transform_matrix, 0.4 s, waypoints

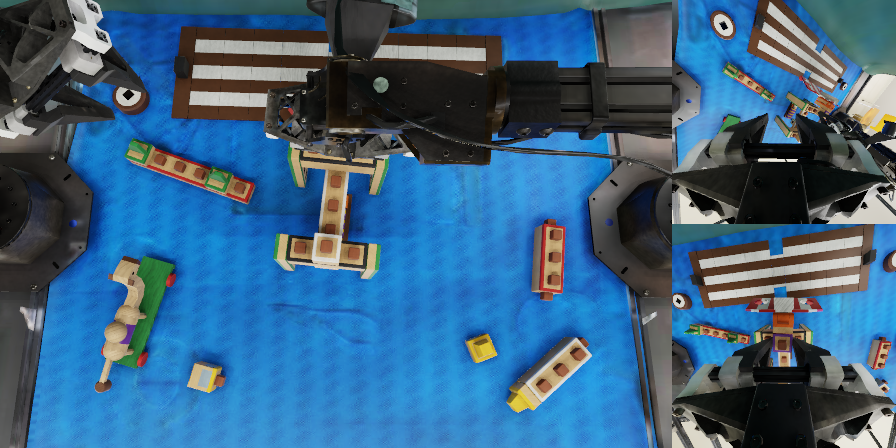R 75 3 176, 29 0 -96, -11 -99 -4, 31. L 85 236 243, 16 -45 -88, 35 -80 48, 43. Camera -138 9 678, 20 0 -98, 1 -100 0
right matrix: 0.950 -0.112 0.291 0.075 -0.118 -0.993 0.001 0.003 0.289 -0.035 -0.957 0.176; gripper: 0.031
left matrix: 0.922 0.354 0.155 0.085 0.385 -0.803 -0.454 0.236 -0.036 0.479 -0.877 0.243; gripper: 0.043

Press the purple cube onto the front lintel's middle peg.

right matrix: 0.952 -0.098 0.291 0.071 -0.101 -0.995 -0.005 0.005 0.290 -0.025 -0.957 0.172; gripper: 0.000
left matrix: 0.923 0.355 0.146 0.085 0.383 -0.825 -0.415 0.240 -0.027 0.439 -0.898 0.231
